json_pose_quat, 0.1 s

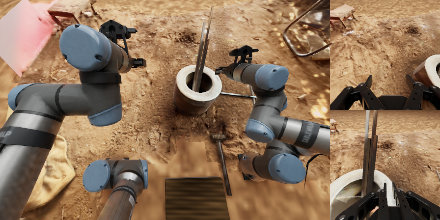R 502 -198 269, 75 7 -66, 10 -99 1, 18. L 433 260 372, 65 0 -76, 0 -100 -1, 87. Camera 49 124 749, 40 -2 -91, -3 -100 1
{"right": {"position": [0.502, -0.198, 0.269], "rotation": [0.017, -0.909, -0.049, -0.414], "gripper": 0.018}, "left": {"position": [0.433, 0.260, 0.372], "rotation": [0.003, -0.939, 0.003, -0.345], "gripper": 0.087}}

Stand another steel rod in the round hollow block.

{"right": {"position": [0.489, -0.271, 0.285], "rotation": [0.073, -0.922, -0.208, -0.318], "gripper": 0.026}, "left": {"rotation": [0.002, -0.939, 0.003, -0.345]}}
